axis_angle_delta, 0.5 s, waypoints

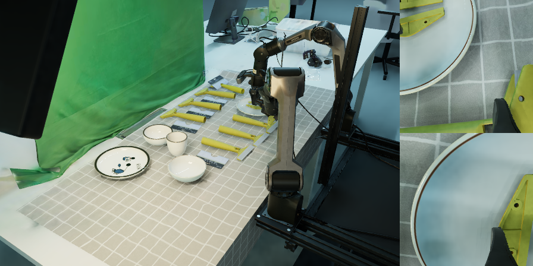R 354 -251 46, 4 1 -100, 19 -98 0, 38. L 219 -139 57, 14 -62 -77, -98 1 -19, 28. Camera -250 1087 746, 48 -71 -52, -83 -56 0

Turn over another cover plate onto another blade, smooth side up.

right position: 0.1 0.1 -2.1; rotation: 0.19 -0.98 -0.02 0.8; gripper: 3.7
left position: -0.1 -0.4 -2.0; rotation: 0.54 0.65 -0.53 1.9; gripper: 2.1
